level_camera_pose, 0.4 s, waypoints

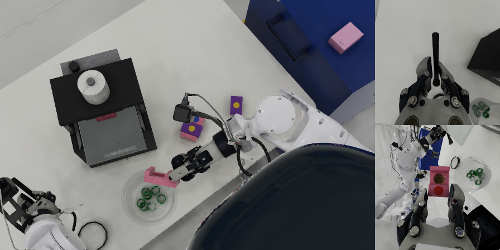R -24 848 168, -83 33 -45, 14 91 40, 48. L -362 942 132, -47 69 55, 71 -8 70, 10. Camera 1052, 0 95 31, 100 0 0
R494712292417533455514591540048 L409735283453569555571492570010

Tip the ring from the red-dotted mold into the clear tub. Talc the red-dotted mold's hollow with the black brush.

R501717300427563473516555582030 L421733272450529582585497553000
